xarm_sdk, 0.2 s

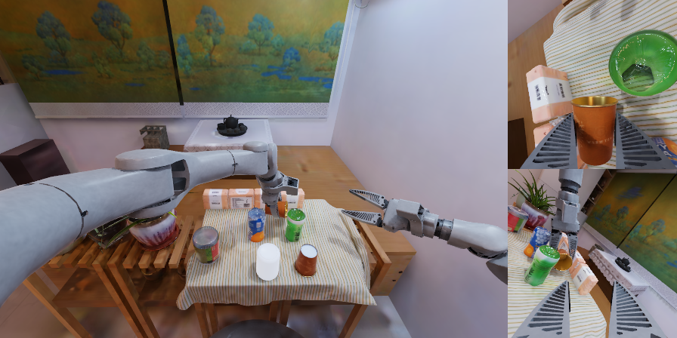R 449 -332 172, 68 71 -18, 66 -49 58, 74. L 529 -90 71, 33 -24 -91, -90 23 -38, 66. Base. Camera -120 30 646, 86 -2 -51, -2 -100 1
right.set_servo_cartesian([448.8, -331.9, 171.8, 107.7, -52.9, 121.6])
right.set_gripper_position(524)
left.set_servo_cartesian([528.6, -90.3, 71.3, -157.2, -8.0, -107.6])
left.set_gripper_position(466)
base.move(0.0, 0.0, 0.0)

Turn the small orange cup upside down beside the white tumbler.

right.set_servo_cartesian([448.8, -331.8, 172.0, 107.7, -52.9, 121.6])
right.set_gripper_position(531)
left.set_servo_cartesian([528.8, -88.9, 74.4, -157.2, -7.9, -107.6])
left.set_gripper_position(444)
base.move(-0.2, -0.2, 0.0)
